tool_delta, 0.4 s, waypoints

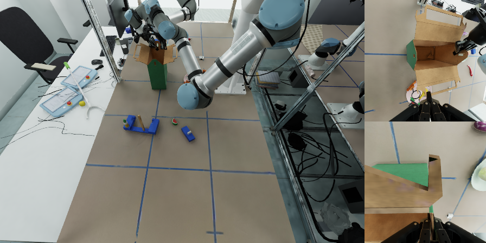R -206 760 1262, 52 85 4, -1 -4 100, 4. L -110 609 1023, 11 92 37, 0 -37 93, 0. Camera 996, 1 83 57, 100 -1 0

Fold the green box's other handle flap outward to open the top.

R500500501499501499496 L499498488500501500500
